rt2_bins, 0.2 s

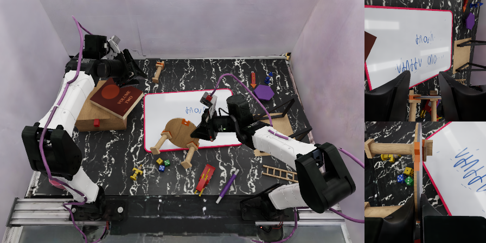R 245 -35 146, 18 91 -37, 86 -33 -40, 5. L 412 160 256, 57 -53 -63, 3 -75 66, 42. Camera -168 12 930, 51 -1 -86, 0 -100 1

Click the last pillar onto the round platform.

0 128 128 128 128 128 129 255 141 128 119 137 121 127 135
